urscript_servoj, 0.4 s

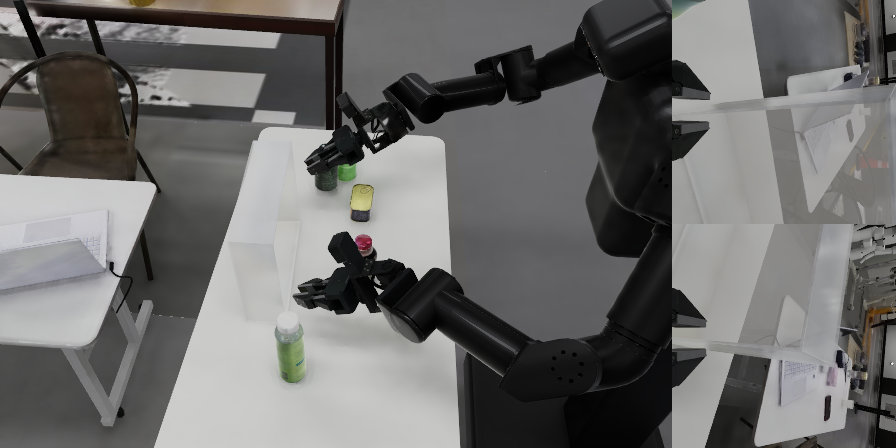R joints -30 -40 37 -94 -50 31 -10, 624 -203 184, 84 29 -46, 35 -94 5, 18. L joints -31 36 -51 -91 56 21 31, 599 145 127, 86 -18 -47, -23 -97 -5, 19. Camera 461 865 1050, 7 -71 -70, -99 -10 0
servoj([-0.5300, -0.7029, 0.6447, -1.6320, -0.8678, 0.5466, -0.1690]) # right
rq_move(211) # right
servoj([-0.5454, 0.6312, -0.8978, -1.5938, 0.9852, 0.3648, 0.5378]) # left
rq_move(210) # left

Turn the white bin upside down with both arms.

servoj([-0.6509, -0.7796, 0.7036, -1.5427, -0.7757, 0.5138, 0.1268]) # right
rq_move(243) # right
servoj([-0.6747, 0.7787, -0.9014, -1.6578, 0.9900, 0.4737, 0.2918]) # left
rq_move(243) # left
